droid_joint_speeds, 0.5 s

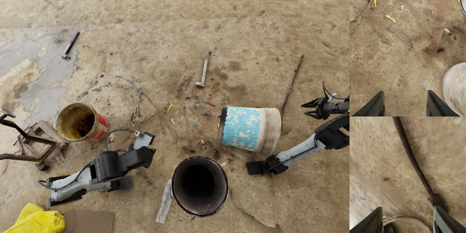R joints -57 123 106 -86 -34 -4, 278 -698 128, 37 46 -81, -73 -40 -56, 48. L joints -76 85 104 -83 -19 -43, 127 152 312, 42 -33 -85, -51 -86 9, 40. Camera 1 -3 1005, 35 4 -93, -10 -99 -8

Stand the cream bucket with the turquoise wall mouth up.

[-0.09, -0.39, -0.45, -0.01, -0.22, 0.13, 0.45, 0.36, -0.23, -0.25, 0.11, 0.06, 0.29, 0.50]
